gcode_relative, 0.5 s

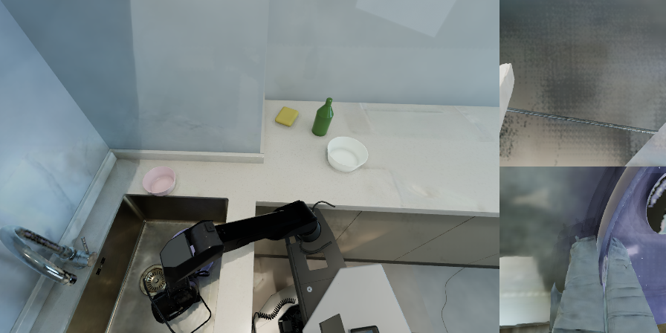R 368 -265 30, 7 -40 -92, 15 -90 40, 4. L 145 330 346, 94 0 -35, -1 -100 -3, 101. Camera 192 -59 964, -8 -59 -80, -99 13 0

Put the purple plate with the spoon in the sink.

T1 G91 G1 X-0.4 Y-0.1 Z-0.9 A0.0 B0.0 C0.0 S0.0
